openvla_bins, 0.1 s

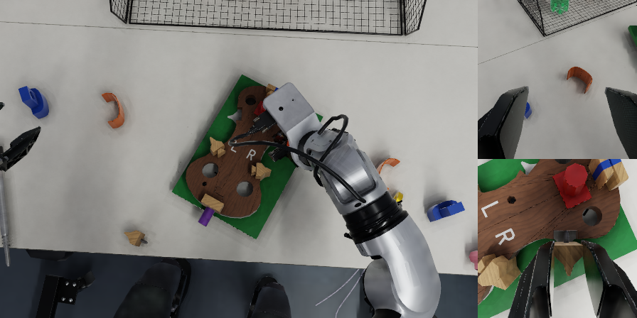R 72 -35 780, -29 -20 93, 80 -59 12, 21. L -301 -52 682, 47 -59 66, 84 53 -12, 59. Camera 823, 0 -23 -97

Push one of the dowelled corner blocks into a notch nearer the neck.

128 128 128 128 128 128 30 128 128 128 128 128 128 186
